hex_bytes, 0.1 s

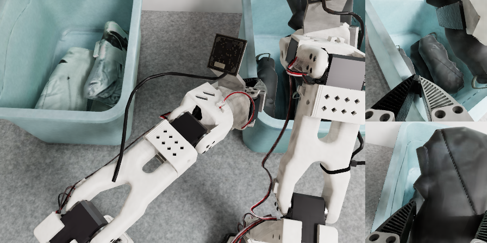R 169 329 263, 12 67 73, 98 -22 4, 65. L 119 371 214, 65 44 62, 76 -38 -53, 0. Camera 563, 1 92 40, 100 -1 0

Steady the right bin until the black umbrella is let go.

7668518FA7F56F5846A327F57FE80A7EC82C800FFF
